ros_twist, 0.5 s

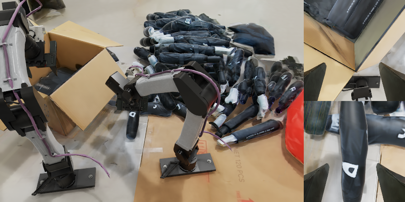R 268 -43 86, 66 -10 -74, -17 -98 -3, 79. L 271 273 312, 48 -1 -88, 0 -100 2, 87. Camera -421 -35 802, 71 -9 -70, -13 -99 0

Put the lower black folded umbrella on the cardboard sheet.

right_twist: {linear: {x: -0.002, y: 0.007, z: -0.084}, angular: {x: 0.00, y: 0.00, z: -0.04}}
right_gripper: {position: 0.072}
left_twist: {linear: {x: 0.000, y: 0.000, z: 0.000}, angular: {x: 0.00, y: 0.00, z: 0.00}}
left_gripper: {position: 0.087}
